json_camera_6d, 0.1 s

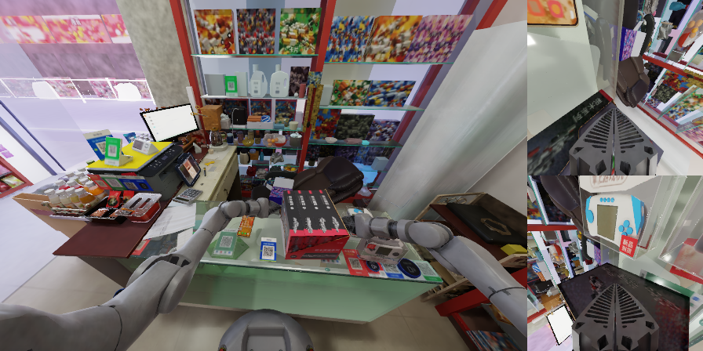R 376 236 744, -37 18 91, -1 98 -20, 0. L 86 186 866, 71 12 70, 1 -99 16, 0. Base. Camera 743, 1 -81 -58
{"right": {"position": [0.376, 0.236, 0.744], "rotation": [0.931, 0.085, 0.355, -0.012, 0.979, -0.202], "gripper": 0.000}, "left": {"position": [0.086, 0.186, 0.866], "rotation": [-0.707, 0.108, 0.698, 0.010, -0.987, 0.163], "gripper": 0.000}, "base": [0.000, 0.000, 0.000]}

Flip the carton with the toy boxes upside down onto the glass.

{"right": {"position": [0.375, 0.234, 0.755], "rotation": [0.930, 0.092, 0.356, -0.015, 0.977, -0.213], "gripper": 0.000}, "left": {"position": [0.084, 0.189, 0.868], "rotation": [-0.710, 0.115, 0.694, 0.005, -0.986, 0.168], "gripper": 0.000}, "base": [0.000, 0.000, 0.000]}
